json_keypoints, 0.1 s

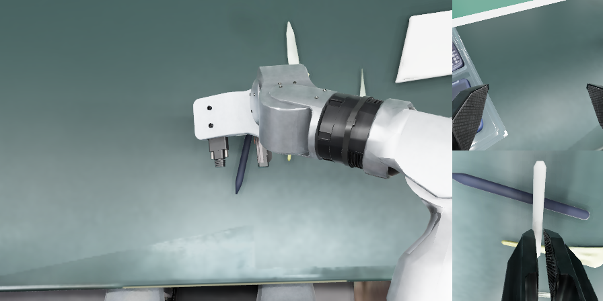R 269 -74 44, -1 0 -100, 100 7 -1, 6. L 164 280 180, 75 -30 -59, -36 -93 2, 82. Camera 150 -5 707, 14 -3 -99, -1 -100 3
{"right": {"points": [270.2, -74.3, 164.1, 256.1, -75.1, 44.2, 282.4, -73.2, 44.0]}, "left": {"points": [74.1, 316.0, 250.1, 146.0, 232.4, 180.5, 182.8, 327.7, 178.9]}}

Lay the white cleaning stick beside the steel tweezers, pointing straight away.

{"right": {"points": [270.2, -95.1, 160.8, 259.2, -97.8, 40.9, 278.7, -93.3, 40.7]}, "left": {"points": [74.1, 316.0, 250.2, 146.0, 232.5, 180.5, 182.8, 327.9, 179.1]}}
